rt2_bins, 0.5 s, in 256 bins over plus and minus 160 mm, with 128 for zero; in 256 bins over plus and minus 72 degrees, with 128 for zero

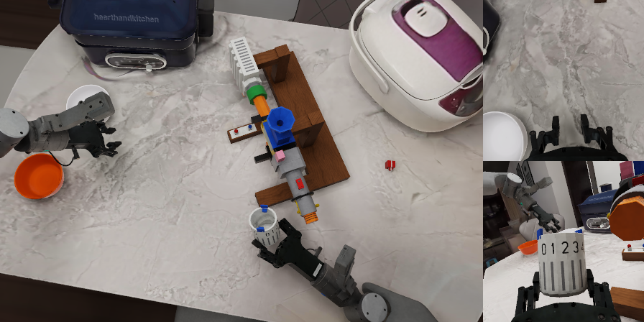R 293 -8 112, 45 87 17, 88 -41 -23, 57. L 453 379 110, 38 -41 -83, -82 -57 -10, 28. Camera 178 29 949, 30 5 -95, 16 -99 0

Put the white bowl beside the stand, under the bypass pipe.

0 128 128 128 128 128 128 194 153 184 120 139 122 132 152
